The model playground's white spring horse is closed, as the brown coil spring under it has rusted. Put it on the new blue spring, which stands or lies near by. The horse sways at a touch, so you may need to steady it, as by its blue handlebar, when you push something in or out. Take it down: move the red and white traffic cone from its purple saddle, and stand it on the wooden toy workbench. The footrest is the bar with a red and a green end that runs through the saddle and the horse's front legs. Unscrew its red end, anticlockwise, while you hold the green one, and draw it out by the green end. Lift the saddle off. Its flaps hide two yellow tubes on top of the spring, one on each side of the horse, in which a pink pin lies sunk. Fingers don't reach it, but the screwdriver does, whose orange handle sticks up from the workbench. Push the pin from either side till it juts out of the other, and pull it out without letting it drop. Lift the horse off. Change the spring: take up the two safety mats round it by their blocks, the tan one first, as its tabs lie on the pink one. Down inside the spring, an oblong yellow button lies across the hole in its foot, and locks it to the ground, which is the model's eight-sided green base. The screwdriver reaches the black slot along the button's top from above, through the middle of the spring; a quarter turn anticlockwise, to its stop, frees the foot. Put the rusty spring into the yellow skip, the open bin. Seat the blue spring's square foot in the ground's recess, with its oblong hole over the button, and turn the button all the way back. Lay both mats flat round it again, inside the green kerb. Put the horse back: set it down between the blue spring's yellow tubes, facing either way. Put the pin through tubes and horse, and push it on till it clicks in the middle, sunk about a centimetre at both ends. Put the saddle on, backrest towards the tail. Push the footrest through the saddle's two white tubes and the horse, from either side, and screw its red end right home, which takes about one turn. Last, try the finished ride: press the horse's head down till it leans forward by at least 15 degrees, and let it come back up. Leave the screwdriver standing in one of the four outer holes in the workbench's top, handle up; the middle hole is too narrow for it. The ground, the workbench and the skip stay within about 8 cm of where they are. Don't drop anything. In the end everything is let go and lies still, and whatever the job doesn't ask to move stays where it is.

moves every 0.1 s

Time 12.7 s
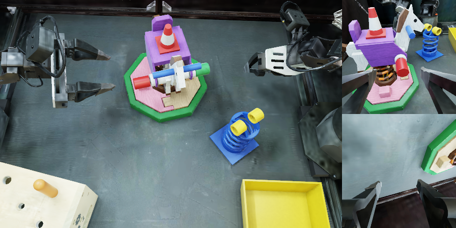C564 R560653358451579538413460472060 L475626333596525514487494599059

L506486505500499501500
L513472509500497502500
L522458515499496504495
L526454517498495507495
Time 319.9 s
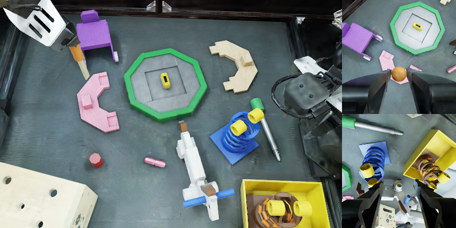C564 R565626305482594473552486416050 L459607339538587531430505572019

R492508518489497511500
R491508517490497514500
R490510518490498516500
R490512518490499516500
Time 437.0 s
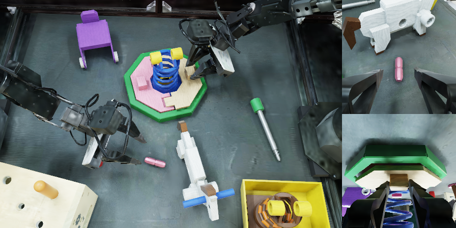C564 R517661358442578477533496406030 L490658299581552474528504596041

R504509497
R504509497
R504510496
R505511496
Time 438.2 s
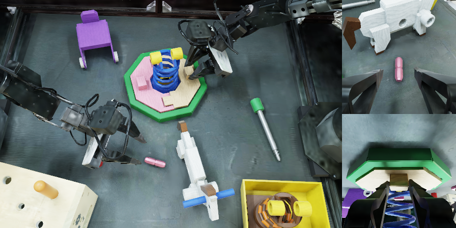C564 R516663359441578478532497405030 L490658299581552474528504596041

R500501497
R499500497
R499500497
R499500497
R499501497
R500501497
R499500497
R500501497
R500501497
R500501497
R500501497
R500501497
R500501497
hold
R500501498
R499500498
hold
R499500498
R499500498
hold
R500500498
R500500498
R500500498
R500500498500499501525 L502510500
R500501498500499501525 L504518499501500501500
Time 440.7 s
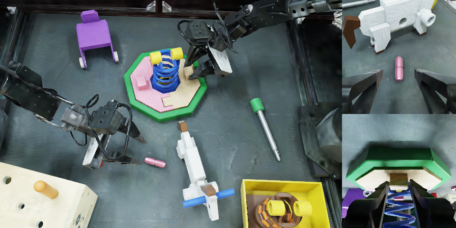C564 R516663359441578477533497406041 L490660299581552474528504596041

R511490499499500500522 L508523499
R523480500498501498500 L511523498
R525468497498505497500 L515520498
R522462497499509496500 L515519497
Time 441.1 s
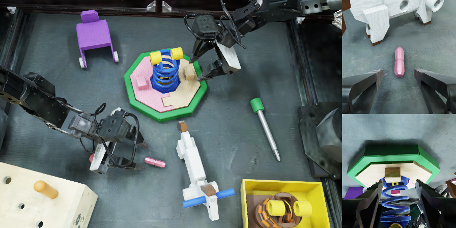C564 R521656357443579477529493405054 L493669298580554474528504596041

R512465487499514495500 L512511497
R505470477499516494500 L508504498
R499477470499517493500 L506498500
R498481470499517492500 L505497502
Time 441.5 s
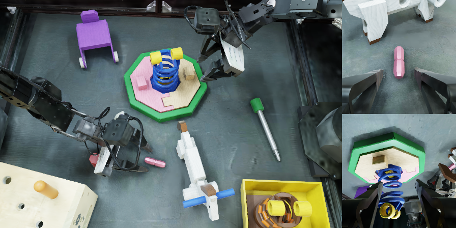C564 R522647349447583485507487401054 L494671298580554474528504596041

R498484470498518492500 L504497501
R499486472498518492500 L504497502
R498487472499518492500 L504497501
R497486473499517493500 L505496502
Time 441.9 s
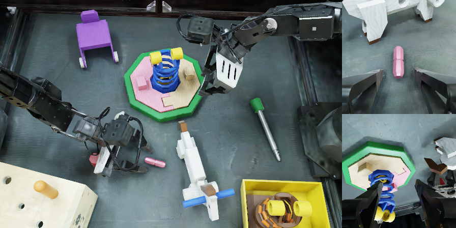C564 R523644337455589492479482404054 L494671298580554474528504596041

R496486473499517493500 L504497501
R495486474499518493500 L504497502
R495488472499518493500 L504497502
R495490472498517493500 L504497502
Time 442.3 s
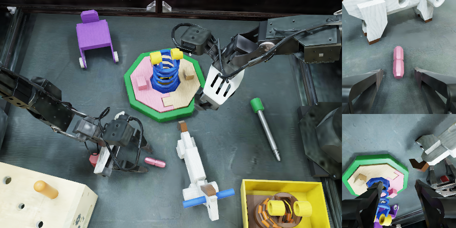C564 R522641326464593499454481413054 L494671298580554474528504596041

R495492472498517493500 L504497502
R496494473497518492500 L504497502
R495495471497518492500 L504497501
R496496471497518491500 L503498502
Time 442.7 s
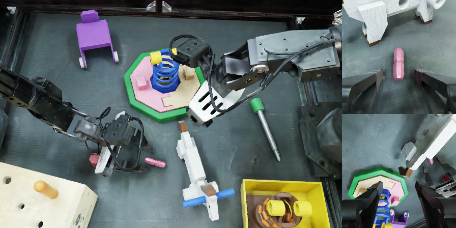C564 R522640315474597501433483428054 L495670297580553474528504596041

R495497471497518492500 L502499502
R495498471497518492500 L502499502
R495501471496519492500 L501499502
R495502473497517492500 L501500502
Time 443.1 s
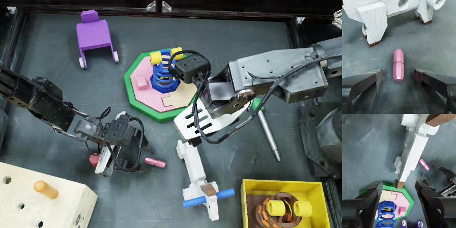C564 R521640304486599502416489448054 L495670297581553474529504596041

R496502482498512495500 L502499502
R496502485498509496500 L501499502
R495501487498509497500 L501499502
R496502488498509497500 L501499502
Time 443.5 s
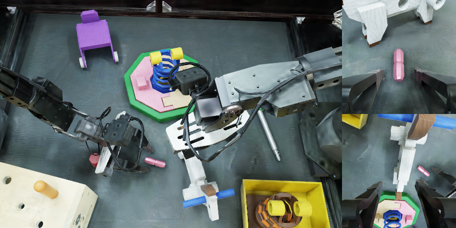C564 R521641297492600500409493460054 L495670297580553474529504596041

R496502489499507497500 L501499502
R496500494499504499500 L501499502
R497500496499503499500 L501499502
R496500496499504499500 L501499502
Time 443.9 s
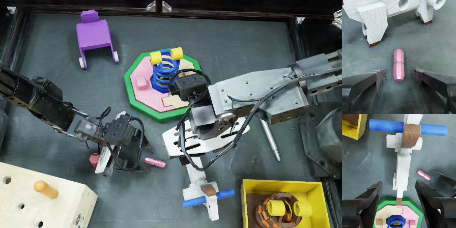C564 R521642294495600499406495466054 L495670297581553474529504596041

R496501495500505499500
R496501494500505499500 L501499502
R497500495499504499500 L501499502
R496499497 L501499502
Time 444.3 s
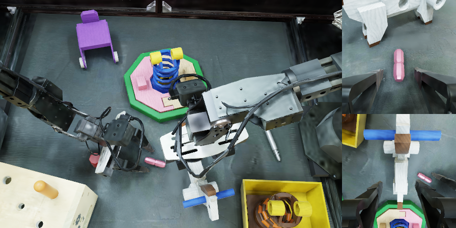C564 R521643292498600498404497471054 L495670297581553474529504596041

R497499500 L501499502
R497499501 L501499502
R497498502
R496498502 L501499502
R497499502
R497499503
R497498503
R497498502
R497498502
R497498503
R497498503
R497498503
R497498503
R497498503
R497498502
R497498502
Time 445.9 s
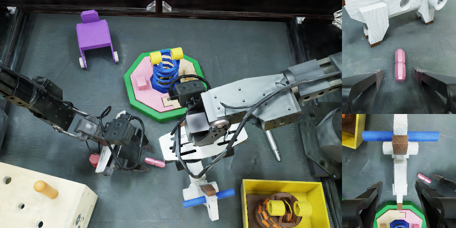C564 R520643291498600498404497471054 L495670298581553474528504596041

R498499502
R499499502
R499499502
hold
hold
R499499502
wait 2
R502510505501501500500 L500500500499501499460
